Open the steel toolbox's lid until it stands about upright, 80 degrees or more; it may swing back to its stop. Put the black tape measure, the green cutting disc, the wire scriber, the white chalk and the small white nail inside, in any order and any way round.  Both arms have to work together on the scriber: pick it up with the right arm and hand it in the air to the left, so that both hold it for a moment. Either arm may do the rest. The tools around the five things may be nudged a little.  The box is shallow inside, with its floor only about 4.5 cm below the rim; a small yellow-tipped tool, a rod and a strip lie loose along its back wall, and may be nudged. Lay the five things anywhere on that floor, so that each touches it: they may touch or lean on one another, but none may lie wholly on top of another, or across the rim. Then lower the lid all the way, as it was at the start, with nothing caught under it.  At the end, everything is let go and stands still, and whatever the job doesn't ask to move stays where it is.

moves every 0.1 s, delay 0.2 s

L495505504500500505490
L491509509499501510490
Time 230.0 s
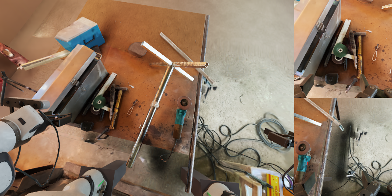C571 R624633260502587550599504488088e592589112 L404636280504589545599501490087e406588129

L483516516498501517491
L478520522498501523500
L474524526498500526500
L472525528497500527500
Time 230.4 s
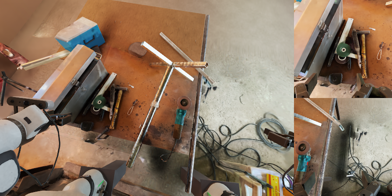C571 R624633260502587550599504488088e592589112 L402638281497589545599509488077e408586131

L472525528497499527500
L472524528497500527500
L473523528498500527500
L474523527498500526500
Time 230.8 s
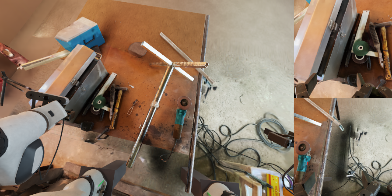C571 R624633260502587550599504488088e592589112 L395646288474587543593535486077e416578140

L474523527498500526500
L475523527498501525500
L475522527498501525500
L476521528498501525500
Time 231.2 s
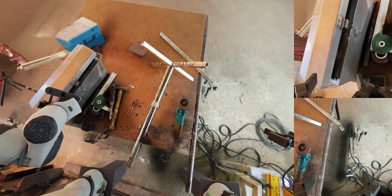C571 R624633260502587550599504488088e592589112 L387653295452577541580558484077e427571153

L478518529498501523500
L482515529499501520500e513488560
L486512527499502516500e503489553
L492507522500501509500
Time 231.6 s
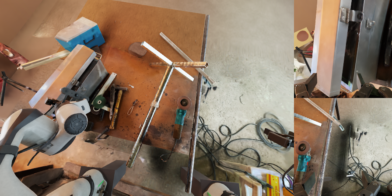C571 R624633260502587550599504488088e592589112 L380660300433563540561577482077e437568168

L492504518500500508500
L491501516501500508500
L491500515501500509500
L492501514501500508500
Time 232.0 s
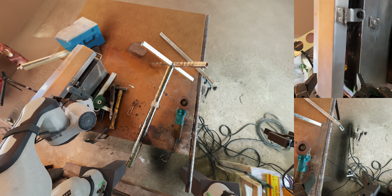C571 R624633260502587550599504488088e592589112 L377664304427556540552583479077e438566179

L493502514501499508500
L493502514501499507500
L493502514501500507500
L495501513501500505500
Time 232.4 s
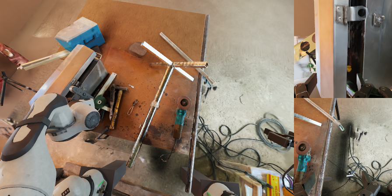C571 R624633260502587550599504488088e592589112 L375665306423550540545587479077e438565185

L496500511501500503500
L497498509
L498496508
L498495507
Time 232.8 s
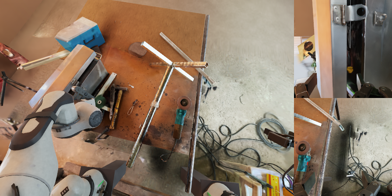C571 R624633260502587550599504488088e592589112 L374667308421547540542588478077e436564189

L498495507
L498497506
L499499504
L499501502
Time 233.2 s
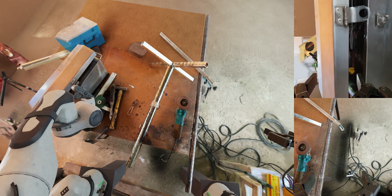C571 R624633260502587550599504488088e592589112 L374666309421546540540589479077e436564189

hold
hold
hold
hold
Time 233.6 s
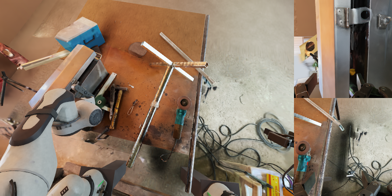C571 R624633260502587550599504488088e592589112 L373666310421545540541589480077e435564191

hold
L494502502
L488505505
L478511508
L472516511
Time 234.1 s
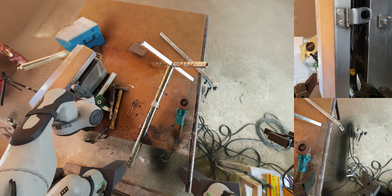C571 R624633260502587550599504488088e592589112 L373666310420545541540589480077e434563192

L471513512
L473508513499498497500
L480496512499499497500
L485485511
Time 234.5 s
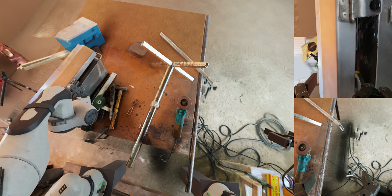C571 R624633260502587550599504488088e592589112 L365668312420543541539590480077e430563197

L486478509498501497500
L484471510497501496500
L481467511495500492500
L478462511494500490500
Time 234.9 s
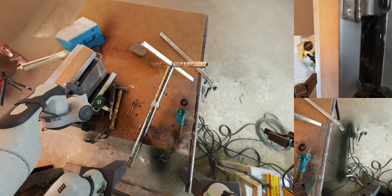C571 R624633260502587550599504488088e592589112 L361669315422548540543588479078e425562200

L476458512494500489500
L474457512494501488500
L474457512495501488500
L475461511495501487500
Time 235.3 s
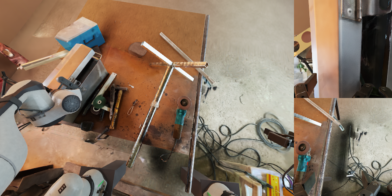C571 R624633260502587550599504488088e592589112 L358667317429562534555579473078e423561199

L476466511495501487500
L477472511494502486500
L479478511493502485500
L480483511492502484500
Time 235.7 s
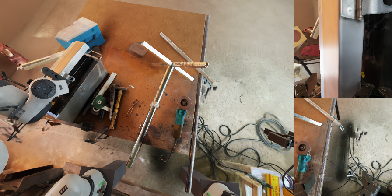C571 R624633260502587550599504488088e592589112 L352660319438573529566568469078e420561198

L481486511492502483500
L481487512492502483500
L481489513492502483500
L481490514492503483500
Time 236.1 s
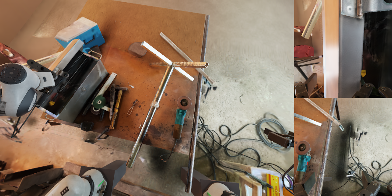C571 R624633260502587550599504488088e592589112 L346657321451584523576555464078e414560200

L482492515493503482500
L482493516493503481500
L483493517493503481500
L484493518493503481500
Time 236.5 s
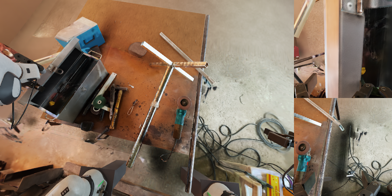C571 R624633260502587550599504488088e592589112 L340655323464592515583539461078e407561205

L485494519494504480500
L485496520494504480500
L485498521495504480500
L486500521495503480500
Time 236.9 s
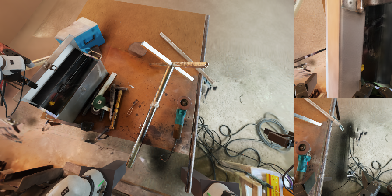C571 R624633260502587550599504488088e592589112 L335655325480598506589521459078e397564213

L485498523498503484500
L484495525500504488500
L492475521501504492500
L500455517502504494500
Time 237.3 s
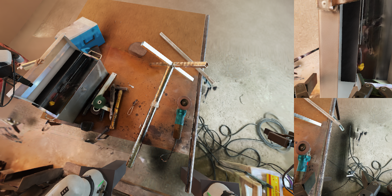C571 R624633260502587550599504488088e592589112 L328656327494600499591505459078e387569221

L506457512503504496500
L510466511503505496500
L513481510503505496500
L513491508503505496500
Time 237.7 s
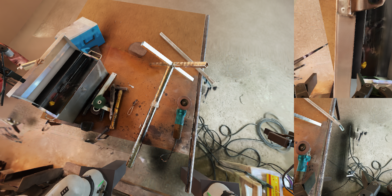C571 R624633260502587550599504488088e592589112 L323648330497600498591502460078e382573225

L513494508503505496500
L513495508503505496500
L510494506502504497500
L505495504502503498500
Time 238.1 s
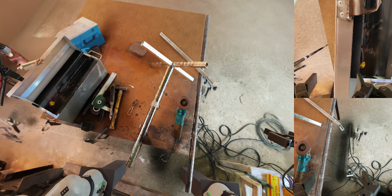C571 R624633260502587550599504488088e592589112 L325646331498600498591501458078e383573225

L502496501
L499498499
L499499498
L499499497
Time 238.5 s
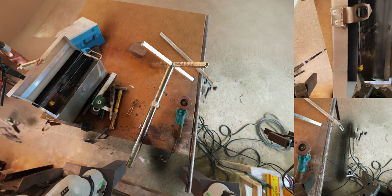C571 R624633260502587550599504488088e592589112 L327645333501600501589500455078e383573225

L500500498
hold
hold
hold
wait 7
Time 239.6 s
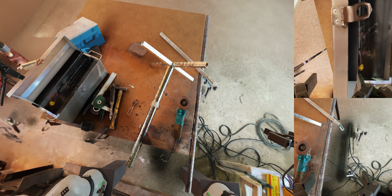C571 R624633260502587550599504488088e592589112 L327645333501600501589500455078e383572225

hold
L507502493500502501510
L514503486500505501510
L525505477500509501509
L531505471500512501500
L534506467501514501500
L535507464502514502500
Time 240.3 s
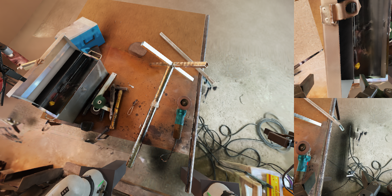C571 R624633260502587550599504488088e592589112 L331646329502600499587498450087e386570222

L535508464502514502500
L535509464502514503500
L535510464502515503500
L535510465503515503500
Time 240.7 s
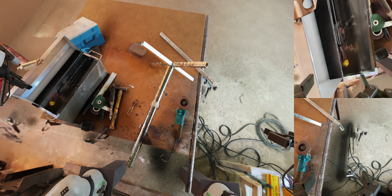C571 R624633260502587550599504488088e592589112 L342647319502600498579497439087e395564214

L534509466503515503500
L534509466502515503500
L534508467502515503500
L535508468502515503500
